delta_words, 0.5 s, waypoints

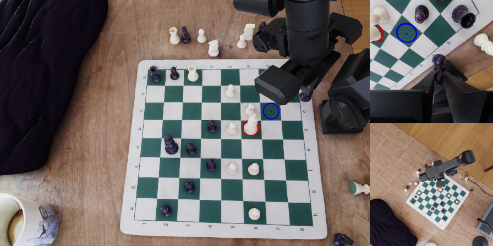R 177 503 259, 24 93 -26, 75 0 66, 10. Camera 578, -8 93 37, 100 8 0

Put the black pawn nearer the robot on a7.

R left 20 down 29 near 14 ccw 8 close 10
